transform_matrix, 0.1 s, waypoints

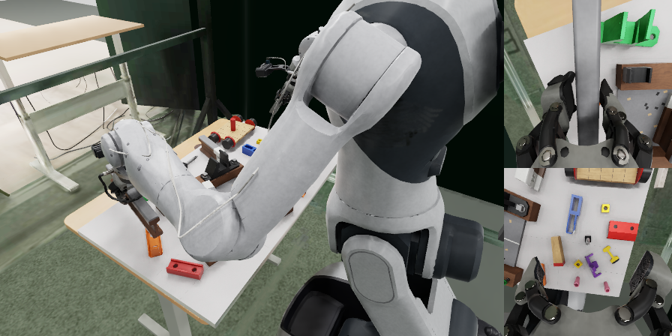R 375 -245 200, 45 6 -89, 14 -99 0, 121. L 529 288 117, 47 -14 -87, -29 -96 -1, 31. Camera -114 660 698, 44 -67 -60, -83 -55 0
right matrix: 0.883 0.141 0.448 0.375 0.127 -0.990 0.061 -0.245 0.452 0.003 -0.892 0.200; gripper: 0.121
left matrix: 0.833 -0.287 0.473 0.529 -0.252 -0.958 -0.137 0.288 0.492 -0.005 -0.870 0.117; gripper: 0.031

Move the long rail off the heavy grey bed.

right matrix: 0.881 0.141 0.451 0.374 0.128 -0.990 0.060 -0.244 0.455 0.004 -0.891 0.199
left matrix: 0.834 -0.262 0.486 0.549 -0.229 -0.965 -0.126 0.294 0.502 -0.006 -0.865 0.110; gripper: 0.000
